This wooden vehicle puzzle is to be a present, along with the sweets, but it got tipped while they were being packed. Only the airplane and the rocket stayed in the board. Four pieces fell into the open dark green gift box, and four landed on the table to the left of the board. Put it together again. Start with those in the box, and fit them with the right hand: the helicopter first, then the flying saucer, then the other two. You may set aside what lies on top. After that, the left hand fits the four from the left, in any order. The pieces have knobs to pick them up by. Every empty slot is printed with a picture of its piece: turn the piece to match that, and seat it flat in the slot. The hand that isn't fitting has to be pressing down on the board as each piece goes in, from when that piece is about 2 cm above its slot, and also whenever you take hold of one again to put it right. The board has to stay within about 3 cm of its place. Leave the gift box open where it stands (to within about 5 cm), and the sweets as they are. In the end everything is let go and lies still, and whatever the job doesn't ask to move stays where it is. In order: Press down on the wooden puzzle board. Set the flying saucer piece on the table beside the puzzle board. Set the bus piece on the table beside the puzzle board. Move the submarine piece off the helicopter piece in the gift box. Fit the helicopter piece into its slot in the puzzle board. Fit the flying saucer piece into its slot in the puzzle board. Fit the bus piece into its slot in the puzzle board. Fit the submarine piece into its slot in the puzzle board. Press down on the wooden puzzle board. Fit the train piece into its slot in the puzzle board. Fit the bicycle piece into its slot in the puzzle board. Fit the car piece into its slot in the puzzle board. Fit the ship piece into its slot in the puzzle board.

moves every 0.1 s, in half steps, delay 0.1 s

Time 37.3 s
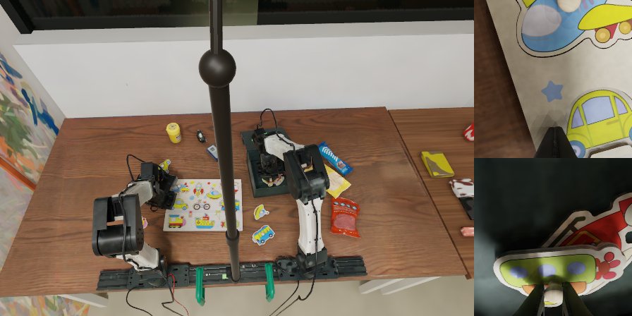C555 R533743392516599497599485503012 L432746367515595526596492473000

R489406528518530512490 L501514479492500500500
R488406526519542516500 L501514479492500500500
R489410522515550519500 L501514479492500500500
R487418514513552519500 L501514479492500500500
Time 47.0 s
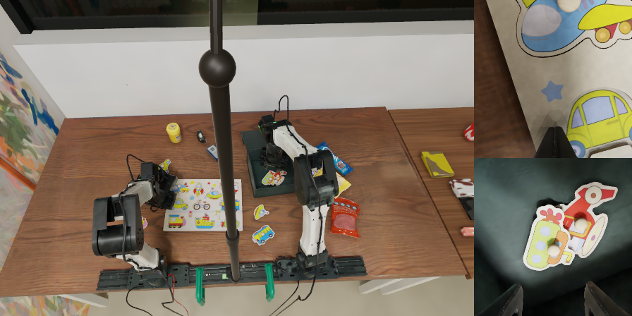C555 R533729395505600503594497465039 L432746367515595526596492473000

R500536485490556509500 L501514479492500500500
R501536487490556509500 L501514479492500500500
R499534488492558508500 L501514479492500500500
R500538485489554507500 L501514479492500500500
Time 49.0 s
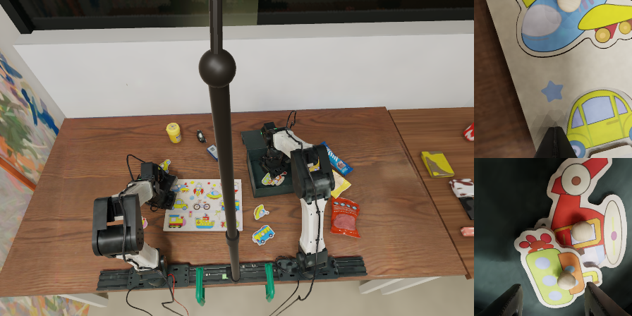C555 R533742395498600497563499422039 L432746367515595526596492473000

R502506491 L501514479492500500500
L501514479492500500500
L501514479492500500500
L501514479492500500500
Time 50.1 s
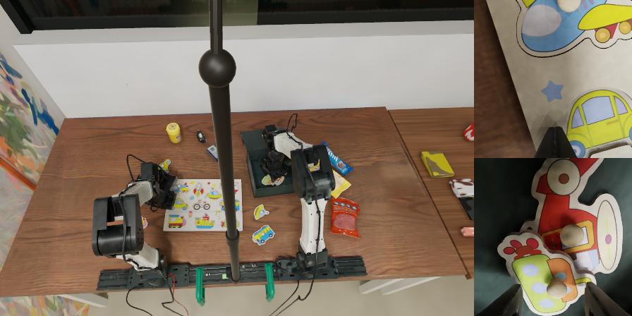C555 R533744394497600496562499421039 L432746367515595526596492473000

R500504500 L501514479492500500500
R499504498 L501514479492500500500
R499504498 L501514479492500500500
L501514479492500500500
L501514479492500500500
L501514481492500500500
L501514479492500500500
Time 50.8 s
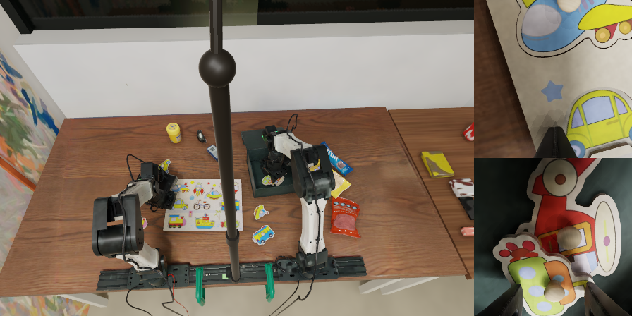C555 R533744394497600496562499421039 L432746367515595526596492473000

L501514479492500500500
L501514479492500500500
L501514479492500500500
L501514481492500500500
R500500500499498498461 L501514479492500500500
R500500500499500498461 L501514479492500500500
R501500502499500498484 L501514481492500500500
R502498501500500500489 L501514479492500500500
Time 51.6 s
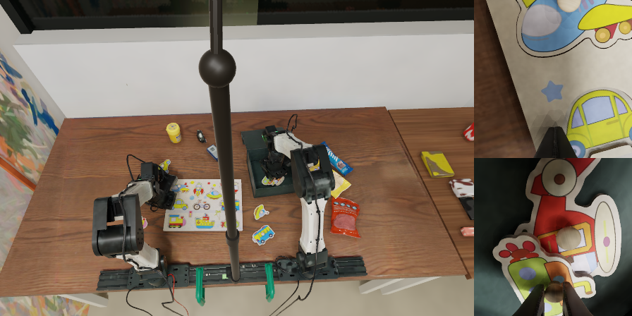C555 R533744394497600496562498421012 L432746367515595526596492473000

R502498501500500500489 L501514479492500500500
R501500502499500498489 L501514479492500500500
R495474512506498500490 L501514479492500500500
R494448522511498501490 L501514479492500500500
R476452527509498504490 L501514479492500500500
R459460532507496504490 L501514479492500500500
R449472532506496507490 L501514479492500500500
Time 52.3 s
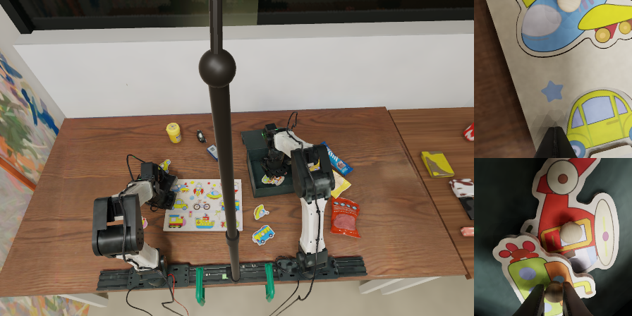C555 R533742395497600496562498422012 L432746367515595526596492473000

R442484530502496508490 L501514479492500500500
R449500526502500508490 L501514479492500500500
R457506526503502510490 L501514479492500500500
R468504519504502507490 L501514481492500500500
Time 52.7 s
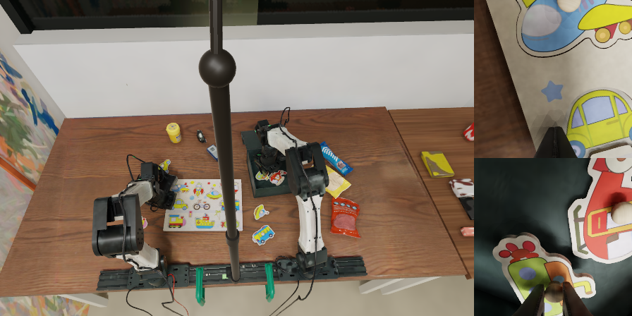C555 R527742398496600495564499423012 L432746367515595526596492473000

R476502512503502505490 L501514481492500500500
R481500507 L501514479492500500500
R485502504503500503490 L501514479492500500500
R489506497 L501514479492500500500
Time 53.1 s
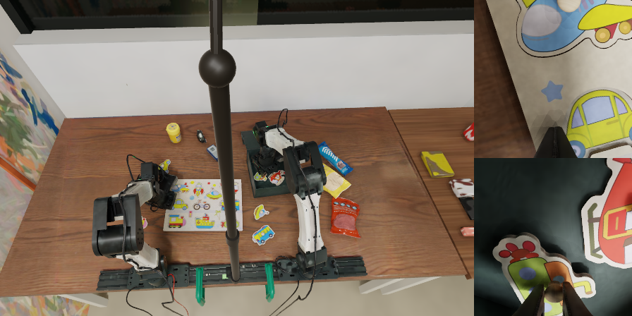C555 R525744399495600494563499423012 L432746367515595526596492473000

R490506492497500503490 L501514479492500500500
R494506493 L501514479492500500500
R501506496499504502490 L501514479492500500500
R504504499 L501514479492500500500
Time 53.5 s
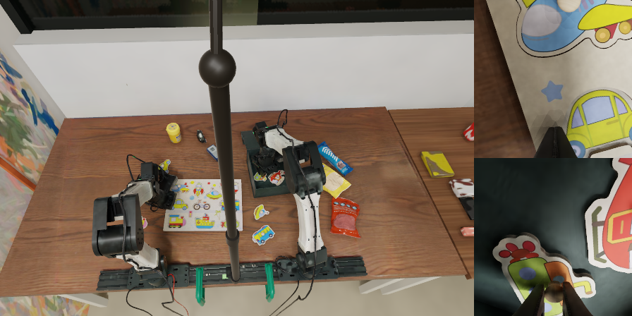C555 R525745399495600494563499423012 L432746367515595526596492473000

R504502499 L501514479492500500500
L501514479492500500500
L501514479492500500500
L501514479492500500500
L501514479492500500500
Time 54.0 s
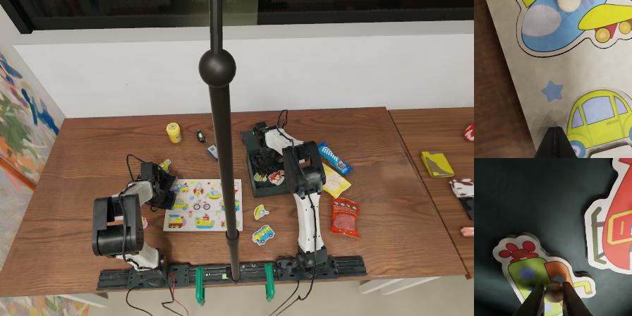C555 R525745399494600494563499422012 L432746367515595526596492473000

L501514479492500500500
L501514479492500500500
L501514479492500500500
L501514481492500500500
L501514481492500500500
L501514481492500500500
L501514479492500500500
L501514479492500500500
R497486505504502501514 L501514479492500500500
R495472514507502502509 L501514481492500500500
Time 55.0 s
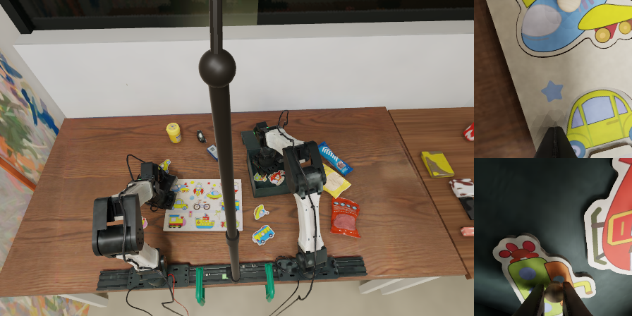C555 R525745399494600494563499422013 L432746367515595526596492473000

R488456509511490501506 L501514479492500500500
R481440507515478500500 L501514479492500500500
R503428505518466497520 L501514481492500500500
R519420503521456494520 L501514479492500500500
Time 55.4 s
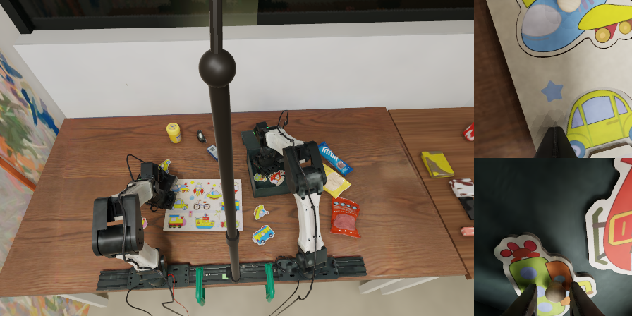C555 R525744399493600495565500424025 L432746367515595526596492473000

R540426502524448489510 L501514479492500500500
R556440502523446486500 L501514479492500500500
R571462502523444484500 L501514479492500500500
R577474509524442483500 L501514479492500500500
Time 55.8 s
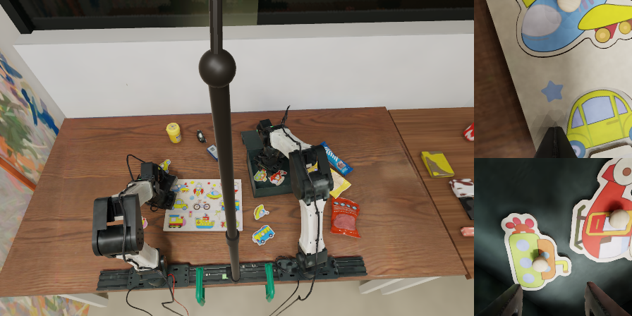C555 R529738397496600501580504440040 L432746367515595526596492473000

R570490508522442482500 L501514479492500500500
R556498510518446481500 L501514479492500500500
R542496510514454482500 L501514479492500500500
R527496507511466487500 L501514481492500500500
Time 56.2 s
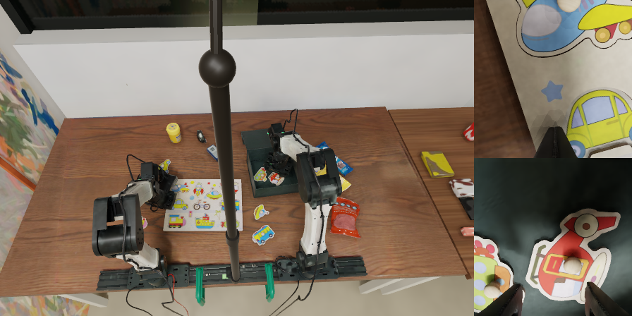C555 R539741397500600509592504461040 L432746367515595526596492473000

R517496508508478490500 L501514479492500500500
R512494507506486492500 L501514479492500500500
R511494510505490495500 L501514479492500500500
R510500508505492495500 L501514479492500500500
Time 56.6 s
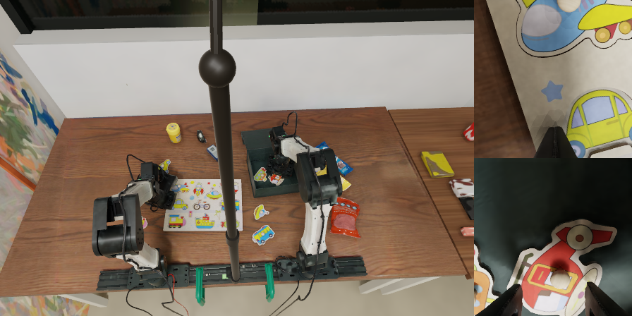C555 R540743397501600510596502471040 L432746367515595526596492473000

R510504506503492495500 L501514479492500500500
R511502503500494494500 L501514481492500500500
R509504504500496494500 L501514479492500500500
R510508506501496496500 L501514481492500500500
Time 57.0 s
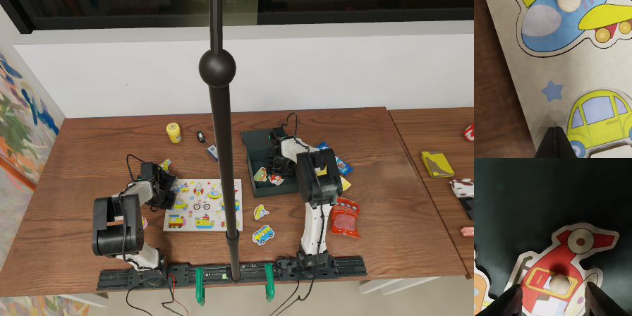C555 R540744397501599511596502473040 L432746367515595526596492473000

R510508506501496496500 L501514481492500500500
R509504504500498494500 L501514479492500500500
R509500504500498494500 L501514479492500500500
R509498504501498496500 L501514479492500500500
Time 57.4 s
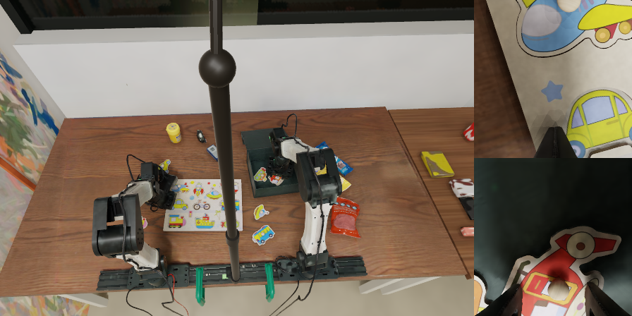C555 R541745397501599511596502473040 L432746367515595526596492473000

R507498504 L501514479492500500500
R507498504 L501514479492500500500
R507498504 L501514479492500500500
R505498505 L501514479492500500500
R503498503 L501514481492500500500
R501498504 L501514479492500500500
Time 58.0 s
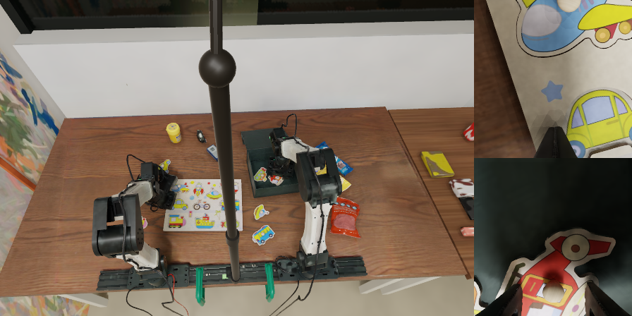C555 R541746397503599511596500474040 L432746367515595526596492473000

R501496504 L501514479492500500500
R499496504 L501514479492500500500
R499496504 L501514481492500500500
R499496502 L501514479492500500500
R499496504 L501514479492500500500
R499496504 L501514479492500500500
R499496502 L501514481492500500500
R499496504502500499460 L501514479492500500500
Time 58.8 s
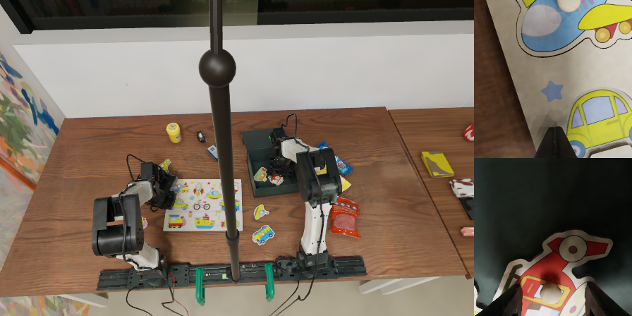C555 R542746397503599511597500474040 L432746367515595526596492473000

R499496504502500499460 L501514479492500500500
R499496504502500499485 L501514479492500500500
R499498502502500499489 L501514481492500500500
R499498502500500500489 L501514479492500500500
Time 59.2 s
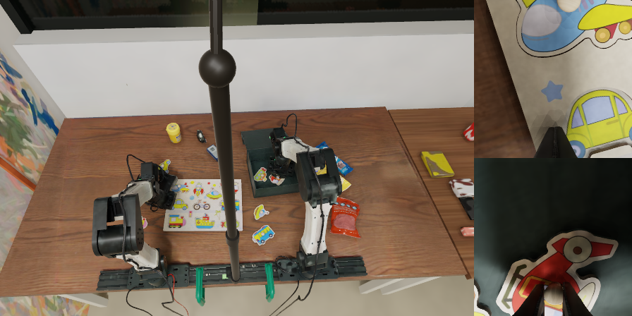C555 R542746398503599511597500474012 L432746367515595526596492473000

R498498501500500500489 L501514479492500500500
R495472512506500500490 L501514479492500500500
R495446520511498501490 L501514479492500500500
R495428520511484501490 L501514479492500500500
R496416516508468500490 L501514479492500500500
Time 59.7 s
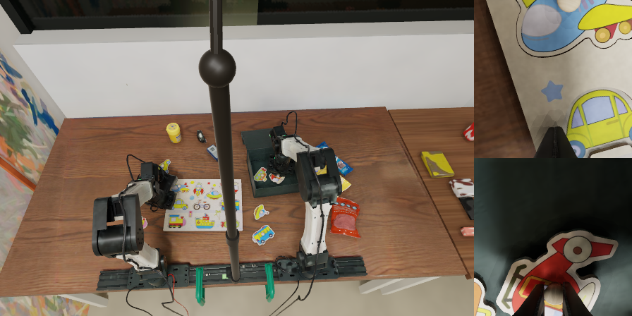C555 R542743399504599511597499474012 L432746367515595526596492473000

R496410509506456498490 L501514479492500500500
R496410509508450500490 L501514479492500500500
R496412507506446500490 L501514481492500500500
R495414505507444502490 L501514479492500500500
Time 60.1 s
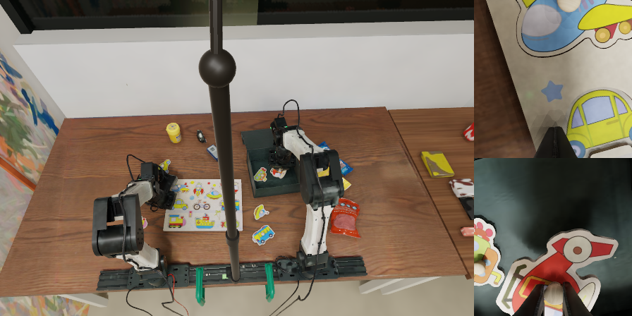C555 R542733399504599510600497494012 L432746367515595526596492473000

R489418507507442502490 L501514481492500500500
R486420504505442505490 L501514479492500500500
R478436502503442503490 L501514479492500500500
R471454499499442504490 L501514479492500500500
